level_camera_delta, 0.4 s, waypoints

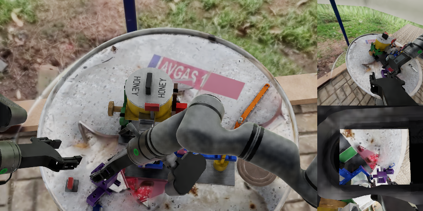R -118 800 313, -57 82 7, -56 -32 -77, 53. L -192 727 320, 45 79 41, 77 -12 -63, 55. Camera 846, 0 86 51, 100 0 0

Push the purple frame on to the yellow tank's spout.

R493509500500500500501 L500500500500500500501
